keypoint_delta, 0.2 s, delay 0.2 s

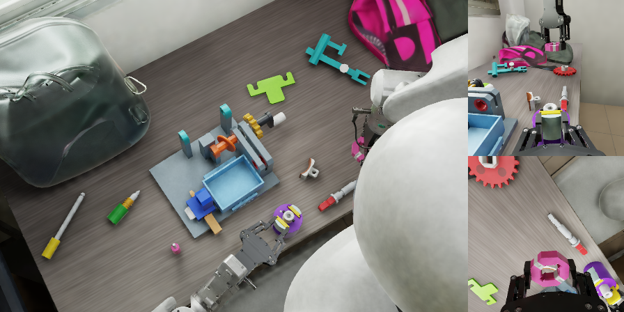R 259 1072 378, 0 100 -2, -9 -2 -100, 49. L 85 1140 234, 69 1 72, 72 1 -69, 25. Camera 1220, 0 95 32, 100 0 0

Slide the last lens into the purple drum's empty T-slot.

R500500500496499457504501543 L500500500509501492490501509
